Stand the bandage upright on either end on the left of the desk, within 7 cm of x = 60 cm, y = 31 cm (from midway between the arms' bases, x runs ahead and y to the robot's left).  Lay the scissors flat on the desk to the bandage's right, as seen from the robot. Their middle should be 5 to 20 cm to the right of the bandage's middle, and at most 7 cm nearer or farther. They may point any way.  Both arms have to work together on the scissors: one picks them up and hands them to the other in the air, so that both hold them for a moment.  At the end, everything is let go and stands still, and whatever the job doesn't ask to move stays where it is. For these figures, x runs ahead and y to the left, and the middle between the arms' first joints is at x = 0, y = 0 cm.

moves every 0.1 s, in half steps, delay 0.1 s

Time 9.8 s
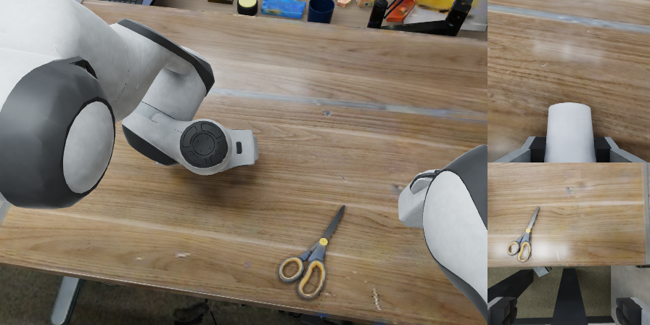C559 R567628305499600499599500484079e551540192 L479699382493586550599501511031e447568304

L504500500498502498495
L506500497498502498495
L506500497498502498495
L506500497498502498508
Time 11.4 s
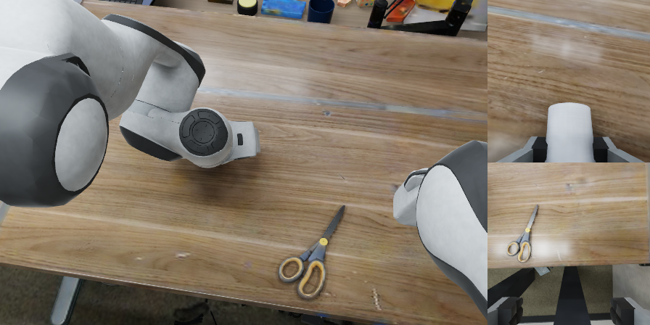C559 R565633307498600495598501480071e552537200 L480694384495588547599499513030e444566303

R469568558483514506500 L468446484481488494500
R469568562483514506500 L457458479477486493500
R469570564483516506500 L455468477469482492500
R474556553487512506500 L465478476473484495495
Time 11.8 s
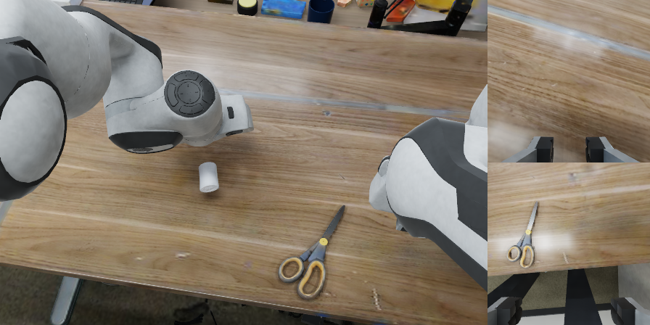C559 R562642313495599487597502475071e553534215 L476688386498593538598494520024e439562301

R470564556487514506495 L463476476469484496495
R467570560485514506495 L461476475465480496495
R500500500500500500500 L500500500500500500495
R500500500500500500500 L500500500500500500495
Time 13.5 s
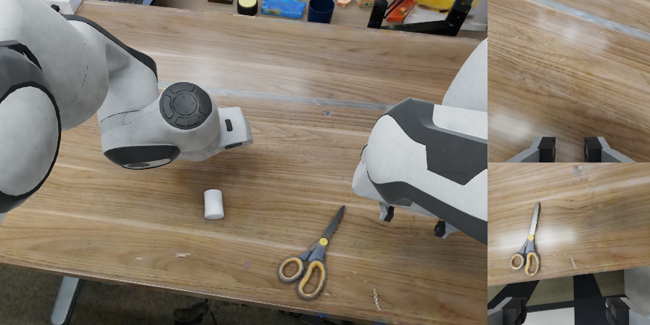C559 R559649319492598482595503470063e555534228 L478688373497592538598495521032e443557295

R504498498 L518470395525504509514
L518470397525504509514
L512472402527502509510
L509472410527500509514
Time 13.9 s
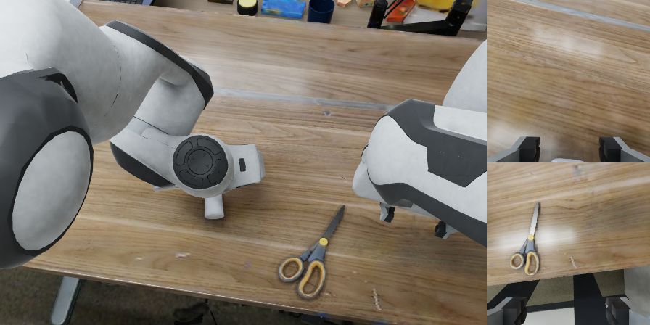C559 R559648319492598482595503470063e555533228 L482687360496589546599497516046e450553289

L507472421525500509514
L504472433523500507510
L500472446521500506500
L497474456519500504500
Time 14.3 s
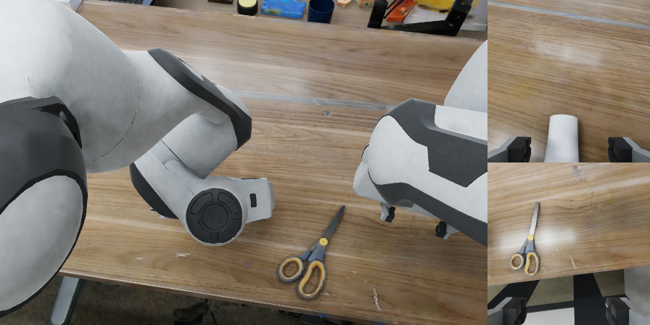C559 R559648319492598482595503470063e555533227 L485687349493584554599499513060e452549283

L494476466517500504500
L492478471514500502500
L495480474514500502500
L495480474514500502500
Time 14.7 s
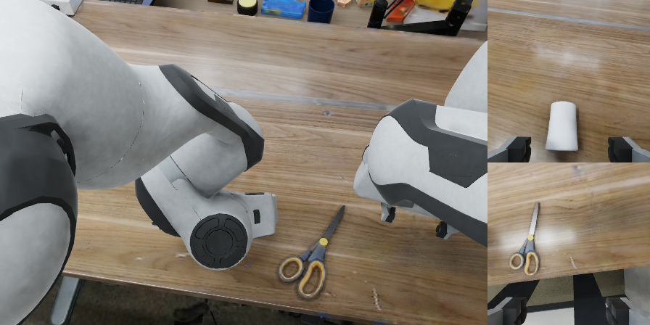C559 R559648319492598482595503470063e555533227 L486686345492582557599501512060e452548280

L497480474514500502500
L499480474514500502500
L497480478514500500500
L494480485512500501500
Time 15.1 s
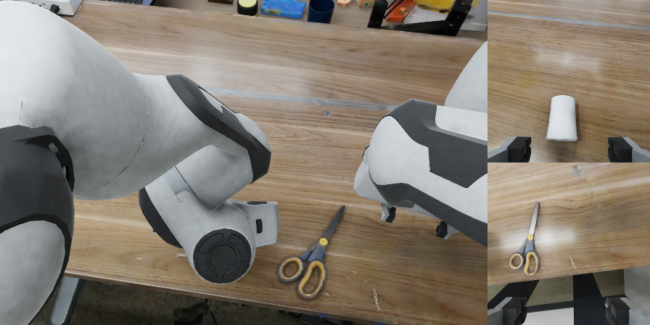C559 R559648319492598482596503471063e555533227 L487686342492580559599502511060e453547278

L493480489510500499500
L491482493510498499500
L491482495510498499500
L491482495510498499500
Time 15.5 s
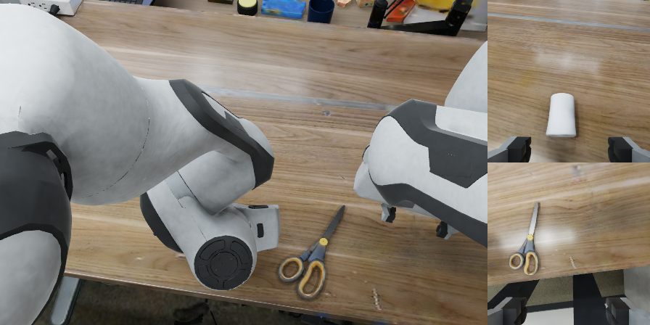C559 R559648319492598482596503471063e555533227 L487685341492580560599502511060e453546277

L491484495510498499500
L491484493510498499500
L493484493508498499500
L493484493508498499500
L493484495508500499500
L493482495508500499500
L493482495508500499500
L493484495508500499500
L493484493508500499500
L493484493508500499500
L493484493508498499500
L493484493508498499500
L493484493508498499500
L493484493508498499500
L493484493508498499500
L493484495508500499500
L495488495506500499500
L498492496
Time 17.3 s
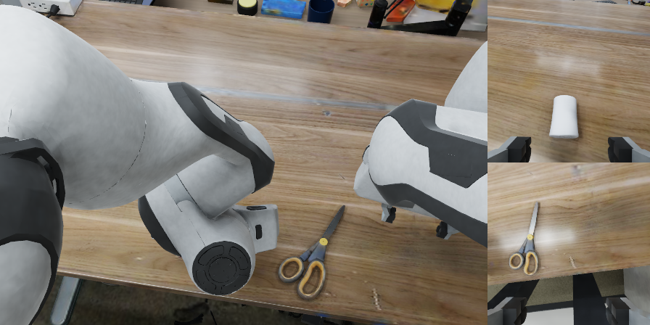C559 R559648319492598482596503471063e555533227 L486684341491578562599502512060e452545276

hold
hold
hold
hold
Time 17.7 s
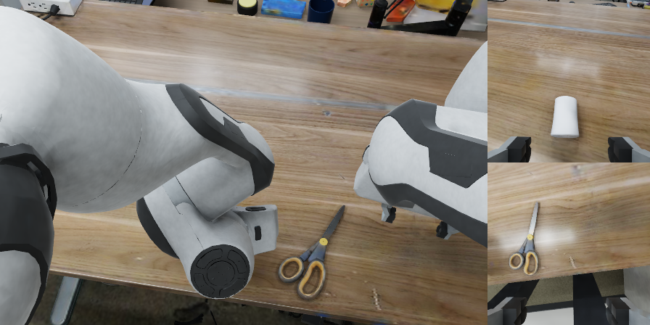C559 R559648319492598482596503471063e555533227 L486683340491577563599501512060e452545275

L499508506
L497514510
L494530521
L492546531
L489562542
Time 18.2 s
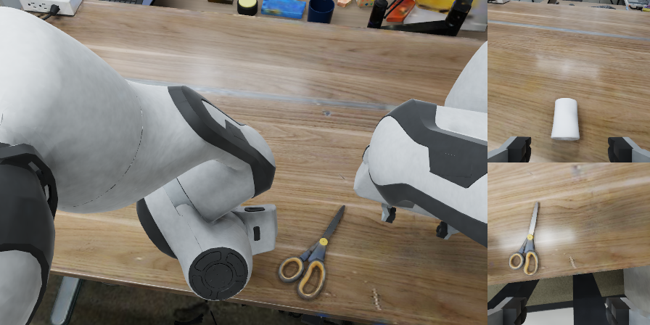C559 R559648319492598482596503471063e555533227 L486684341492576564599501511060e453546276

L488570550
L491564545
L493560541
L496554537
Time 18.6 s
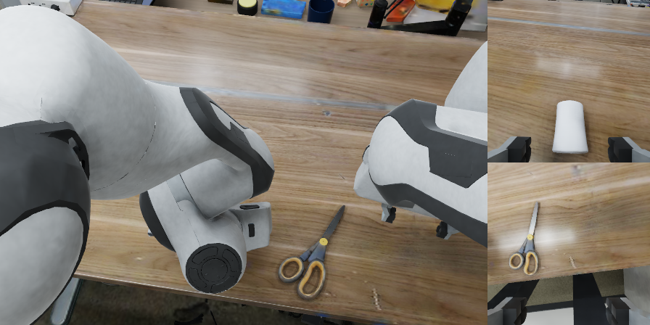C559 R559648319492598482596503471063e555533227 L484689345492576564599501512060e454549281

L496548533
L498544531
L497540527
L499536524
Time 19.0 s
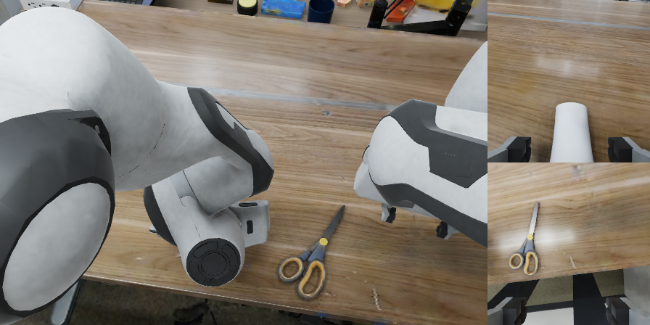C559 R559648319492598482596503471063e555533227 L483694348492576564599501512060e455552285

L499536522
L499536522
L498532520
L498530518
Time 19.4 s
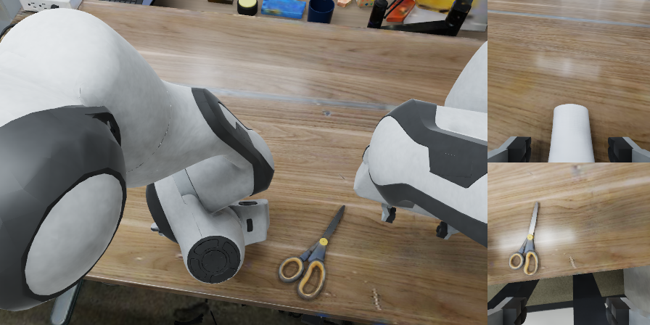C559 R559648319492598482596503471063e555533227 L483696350492576564599501512060e456554287

L498528516
L498526514
L497524512
L497522512498500500495
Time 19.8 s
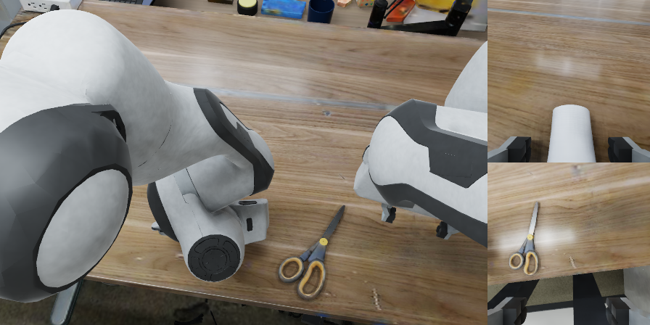C559 R559648319492598482596503471063e555533227 L483697351492576564599501512060e456555289

L497520512498500500495
L499520510498498498495
L499520510496498498495
L499520510496498500495
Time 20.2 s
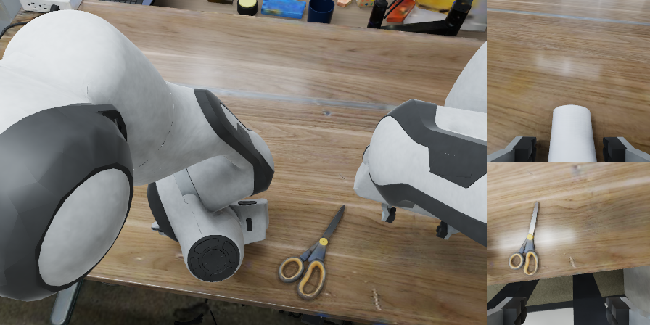C559 R559648319492598482596503471063e555533227 L483697351492576564599501512051e457555289

L499520510496500500495
L499520510496500500495
L499520510496500500495
L499520510496500500495
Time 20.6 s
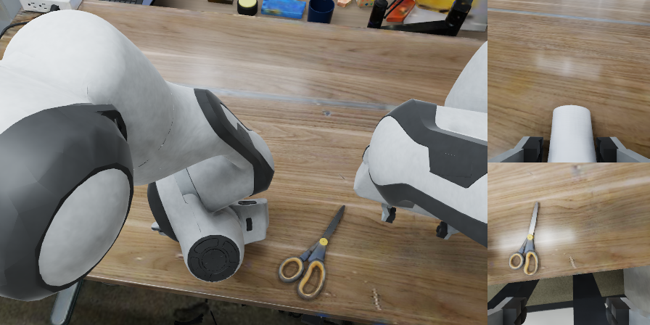C559 R559648319492598482596503471063e555533227 L483697351492576564599501512037e457556289

L499520510496500500495
L499518508496500500495
L499514506496500500495
L500510502498500500495
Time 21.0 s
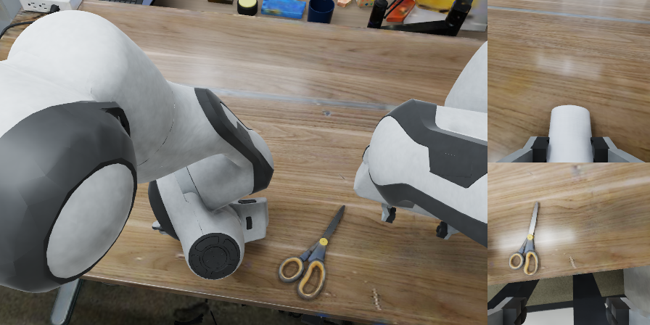C559 R559648319492598482596503471063e555533227 L483699352491576564599501513030e457557290

L500508500498502500495
L500508498498502500508
L500508498
L500508498
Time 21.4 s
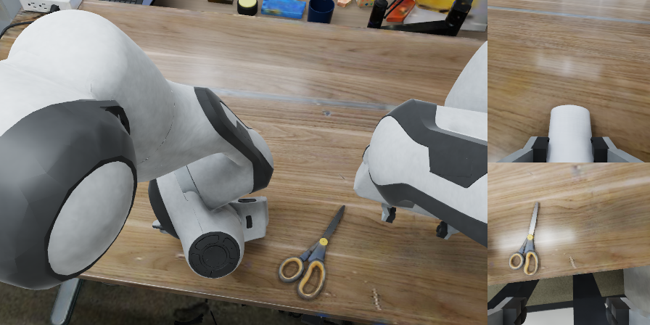C559 R559648319492598482596503471063e555533227 L483699352491576564599501512030e456557290

L500508498
L500508498
L500508498
L500508498
L500508498
R497510506498502500495 L500496498
R493518513496504500495 L500486498
R485538528492508503495 L496462500494498499500
R477558543487510506495 L494440503492496499500
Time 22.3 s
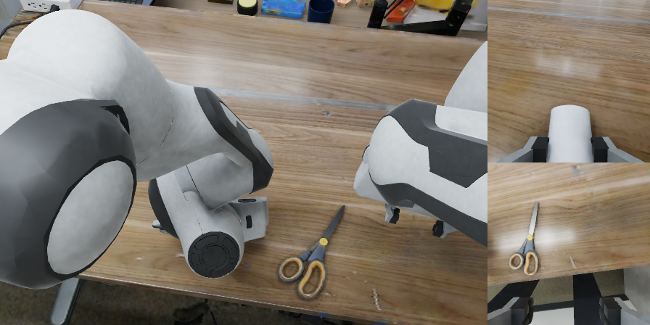C559 R559649319492598481595502469055e555534230 L483699352492577564599501512030e456556290

R469578558483514508495 L481428510483490494500
R464590569481516510495 L470420518477486491500
R469576558485512508500 L470434516481488492500
R467578560485512508500 L462444521475484491500
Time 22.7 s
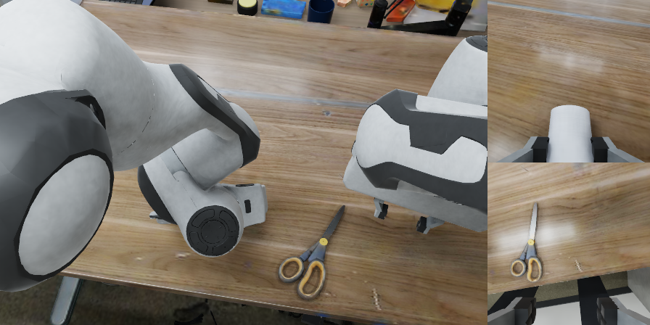C559 R557656324489596475594501465048e556535240 L481693354490581557598499517030e453554289

R463578565485514510500 L460454521468480488500
R468562552489512509500 L471464514474486489500
R467568556487514510500 L470462518474486487500
R473552542489510507500 L479466511483490490500
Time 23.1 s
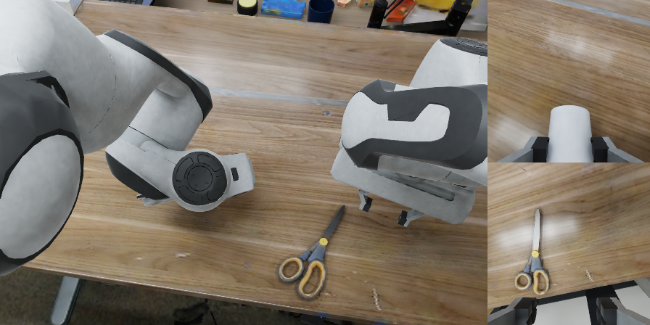C559 R554664330486594470592501460048e556539254 L476689358489589544596498528030e449552288

R468560548487512508500 L479464511478488488500
R472546538489510507500 L478466505481490490500
R475536529493508507500 L484468498487494492500
R470548536491510509500 L478464501482492488500
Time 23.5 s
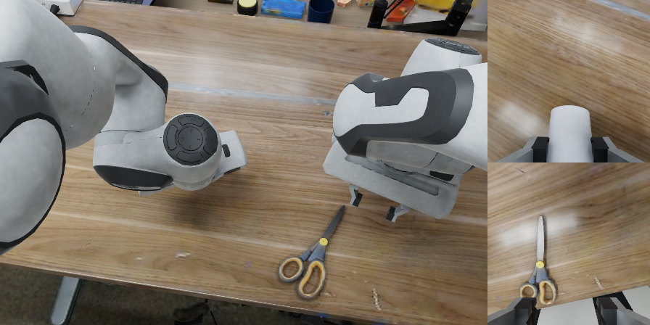C559 R552670335484593466590500457048e557543263 L473688362489593534594498535030e445552289

R473540529493510509500 L483464496487492490500
R467556542489512509500 L472458505478488487500
R472548536491510507500 L472462501483490492500
R467560544487512510500 L463458507475486491500
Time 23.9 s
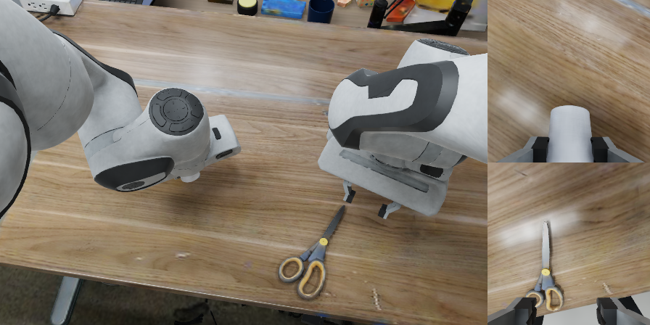C559 R550675339481591463588499453048e557548270 L470686364494597523591495542030e439551289

R464570551485514510500 L457456509469482490500
R464566549487514510500 L452454518464478486500
R467562544489512509500 L449452526462476484500
R474546531491510509500 L449460530462476482500
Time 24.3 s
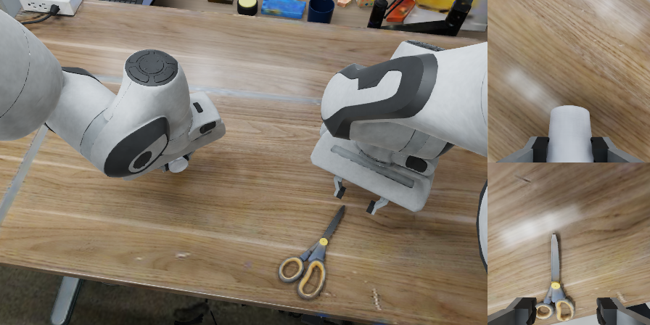C559 R547681344478589459586498450048e557553276 L464682366498600508585498552030e432550289

R479532523495508509500 L454470534463476478500
R482520516497506506500 L460490535466476472500
R483512512499504506500 L464508537468476466500
R483510508499504506500 L464522539469476461500
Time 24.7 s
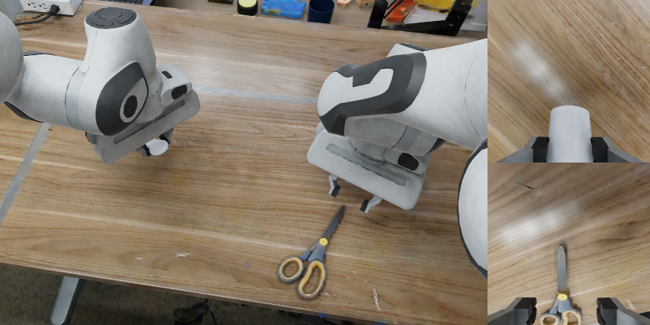C559 R546684346477587458585498448048e558557281 L455678372510599488576500566030e423553291

R485512506499504506500 L465528543469476459500
R484512504499504506500 L465530544471474459500
R484514504499504506500 L467528546473474457500
R484514504499504506500 L470526548473474457500
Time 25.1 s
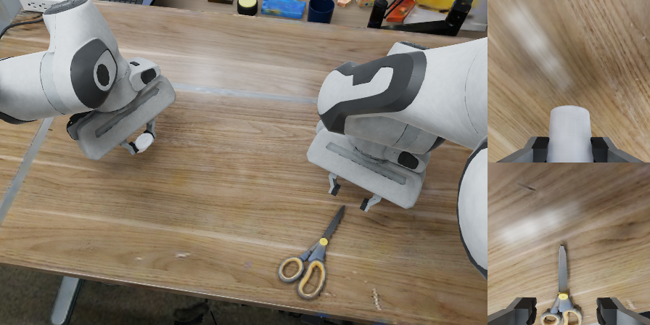C559 R546684346476587458585498448048e558557281 L448682376527594478566499575030e415559296

R484514504499504506500 L470524548473474457500
R484514504499504506500 L470522550475474459500
R484514504499504506500 L473518548477476460500
R487512506499504506500 L483512540482482468500
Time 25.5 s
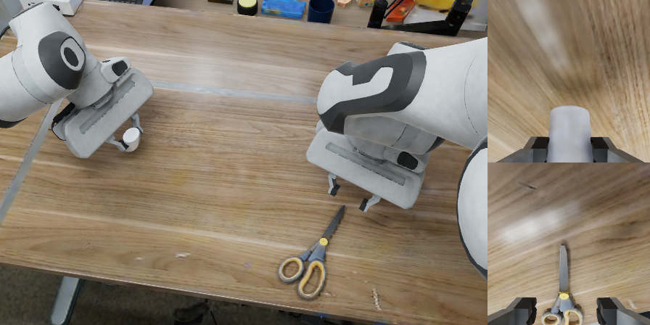C559 R545685346475587457585498447048e557557281 L440687382550582470552499585030e406571303

R493510505 L488508536486486471500
R498506504 L494504531489488475500
R500502504 L497500529491490479500
L497498525492490481500
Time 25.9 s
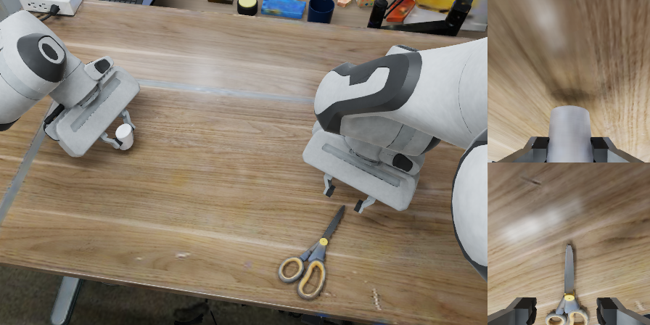C559 R544686347474586457585499447048e557558282 L437690385559574469546500589030e401578306

L499496522492492483500
L498496520492492483500
L496496521492492485500
L498494518492492487500
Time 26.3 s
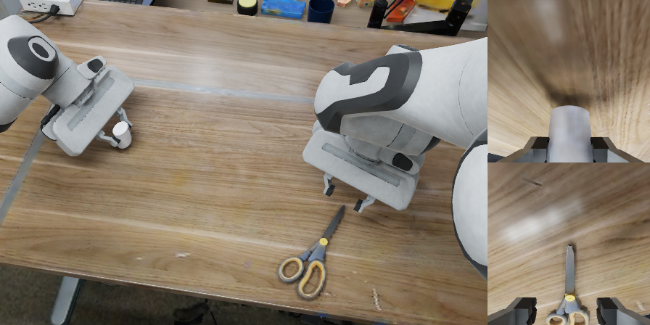C559 R544686347474586457584499446048e558558282 L435692387566568469542501591030e398584307

L502492514495494491500
L505490511497496492500
L509488509497498494500
L511486507
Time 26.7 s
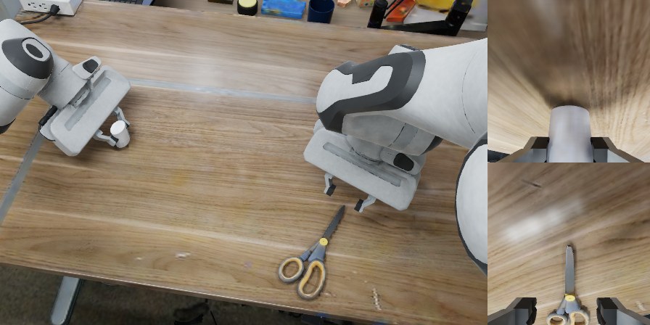C559 R544686347473586457584500446048e558558282 L434692388569566469540501591030e397586308

L511484507
L511484507
L511484505
L513486505
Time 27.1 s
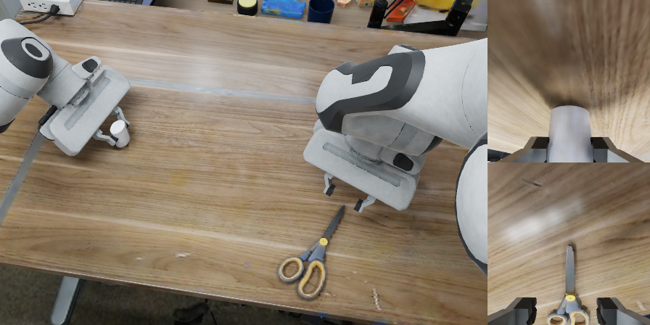C559 R544686347473586457584500446048e558558282 L434692388569565469540501591030e397587308

L513486505
L513486505
L513486505
L511486505
L509488505
L506492503
L504494502
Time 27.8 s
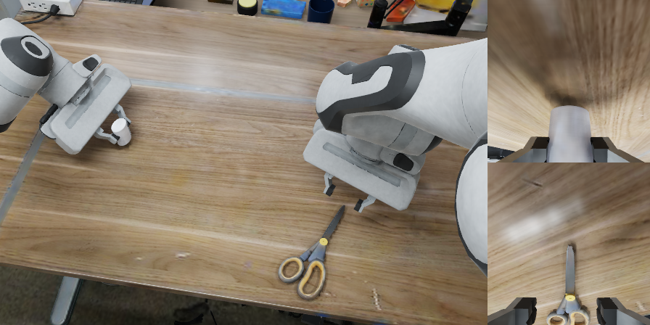C559 R544686347473586457584500446048e558558282 L435691389570564469540501592030e397587308

L504494502
L504494502
L504494502
L504494502
L504494502
L502496500
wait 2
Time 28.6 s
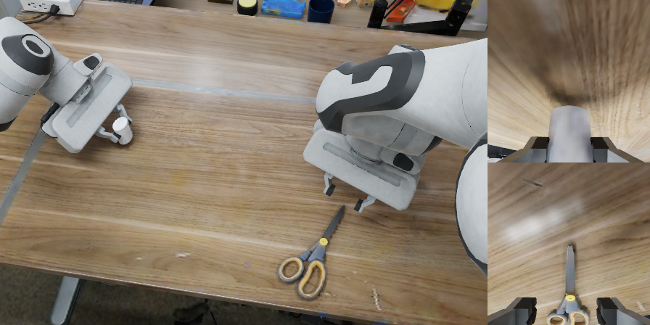C559 R544686347473586457584500446048e558558282 L436691389570564469540501592030e397587308

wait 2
R502506498 L498504498
R500514498 L498510498
R499530494 L498520498
R497544492 L498528498
R495556493 L500532498
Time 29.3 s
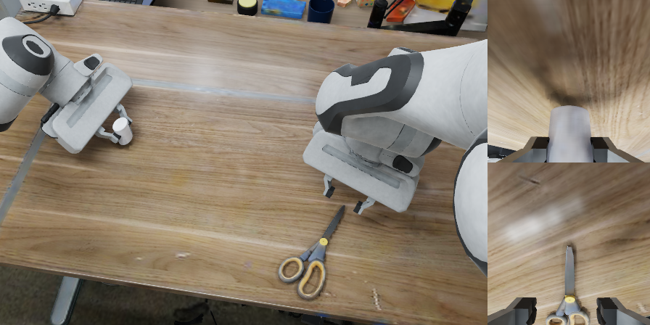C559 R544688346473586457584500446048e558559283 L435691389570564468540502592030e397587308

R495560491 L500532500
R493546493 L498526504
R493536495 L499524506
R492528497 L499524508
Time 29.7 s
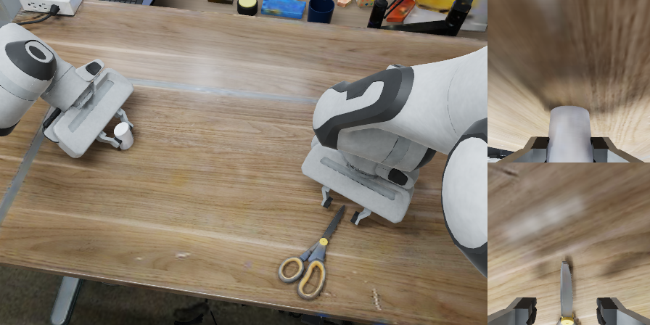C559 R544696345472586456584500446048e558563286 L436694388570563468540503592030e398588309

R492522499 L499524506
R492520501 L499526506
R492518501 L499524506
R492518501 L499524506
